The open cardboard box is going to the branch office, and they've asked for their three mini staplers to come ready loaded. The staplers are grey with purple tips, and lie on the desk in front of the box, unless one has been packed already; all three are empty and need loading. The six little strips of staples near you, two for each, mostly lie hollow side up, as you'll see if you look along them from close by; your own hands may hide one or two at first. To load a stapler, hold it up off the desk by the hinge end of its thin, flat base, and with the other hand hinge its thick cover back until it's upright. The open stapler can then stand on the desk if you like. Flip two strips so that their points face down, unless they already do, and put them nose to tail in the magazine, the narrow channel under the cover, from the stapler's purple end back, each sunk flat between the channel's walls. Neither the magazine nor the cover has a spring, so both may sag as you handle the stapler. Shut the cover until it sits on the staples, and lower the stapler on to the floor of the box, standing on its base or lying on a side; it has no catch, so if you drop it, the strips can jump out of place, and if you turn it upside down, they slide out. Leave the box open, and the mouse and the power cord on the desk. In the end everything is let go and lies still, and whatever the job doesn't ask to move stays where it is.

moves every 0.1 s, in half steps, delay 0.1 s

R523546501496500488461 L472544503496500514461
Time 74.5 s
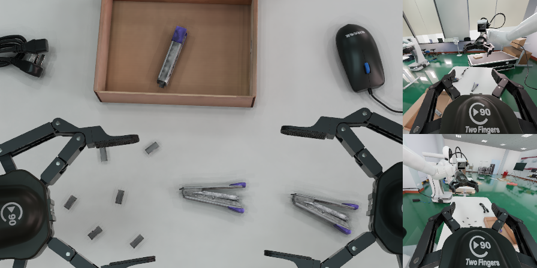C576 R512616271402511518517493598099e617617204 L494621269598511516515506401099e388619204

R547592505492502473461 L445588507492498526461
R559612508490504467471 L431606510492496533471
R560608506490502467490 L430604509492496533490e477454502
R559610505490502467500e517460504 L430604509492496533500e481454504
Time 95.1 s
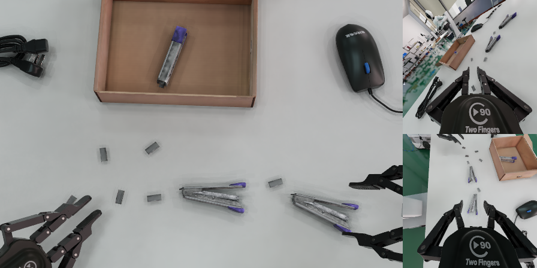C576 R548686274434574515522499598060e620606208 L461697277562535570552548430022e393630158

L430522483457450445500
L432524484459452442500
L459518490477472466500
L488506497496492492500
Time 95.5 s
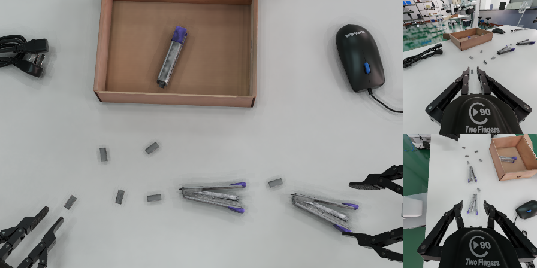C576 R548686274434574515522499598060e620606208 L448701273551535579584502445022e395628150

hold
hold
hold
L510512514500502500500
L518526527500504500500
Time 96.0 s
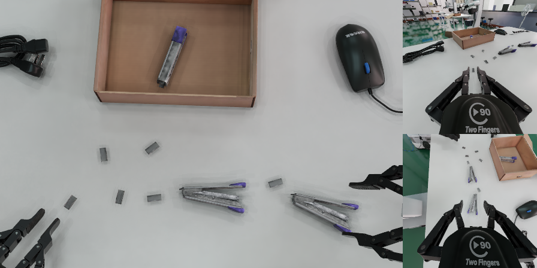C576 R548686274434574515522499598060e620606208 L448702273550535579585500447022e395629150

L522528536500504500500
L522526539501504498500
L516518527
L510510518
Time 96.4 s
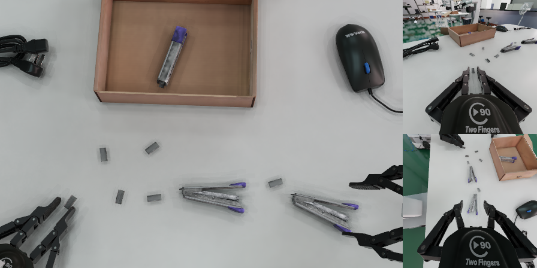C576 R548686274434574515522499598060e620606208 L451709279552536578583499445022e397634157

L506506509
L502506504
L502502501502500501485
L503502499500500500485
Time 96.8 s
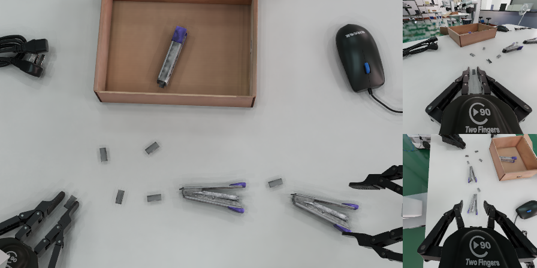C576 R548686274434574515522499598060e620606208 L452710280552535578583500444019e398636159

L500502500500500500491
hold
hold
hold
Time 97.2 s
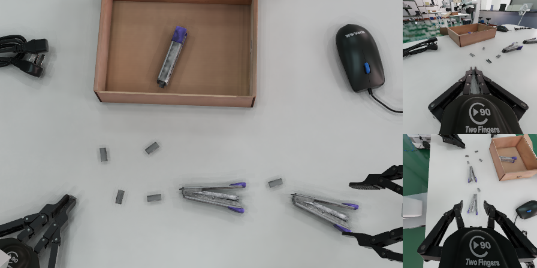C576 R548686274434574515522499598060e620606208 L452710280552535578583500444008e398636159

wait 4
L500486500
L500472500
L502472501474492473500
L501484503450484448500
L494484508444482446500
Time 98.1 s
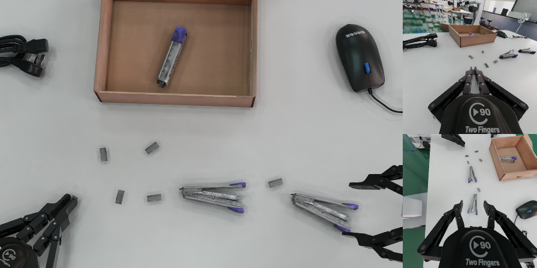C576 R548686274434574515522499598060e620606208 L454706280554538575584479450008e393631161

L493482514443480448500
L495482516444478451500
L493482517444476451500
L495482518443474453500
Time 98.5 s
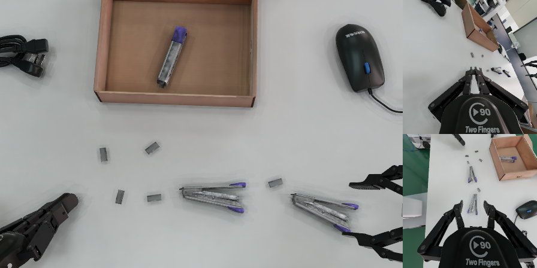C576 R548686274434574515522499598060e620606208 L455705280560546566570430486008e383620173

L496482521442472454500
L496480524442472457500
L496482524443470460500
L499482523442470461500
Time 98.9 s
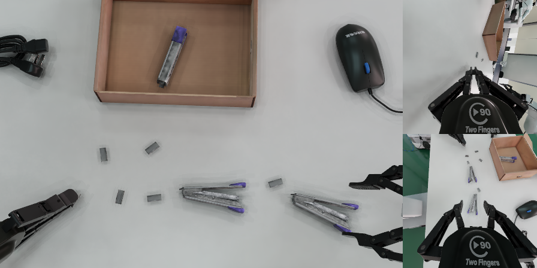C576 R548686274434574515522499598060e620606208 L455704282564554555538416538008e379611186

L501484520440470463500
L502484523439468465500
L509486523439466465500
L511490519438464466500
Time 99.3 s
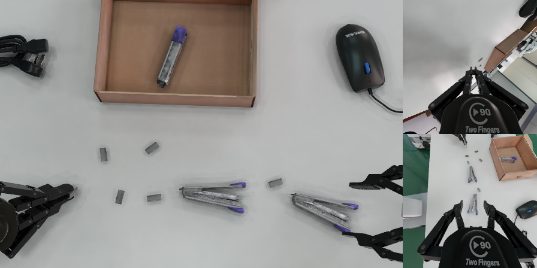C576 R548686274434574515522499598060e620606208 L453704284566560544500441581008e380606198

L513492516437464468500
L514496514437464473500
L514500514434464473500
L515506510465482484500
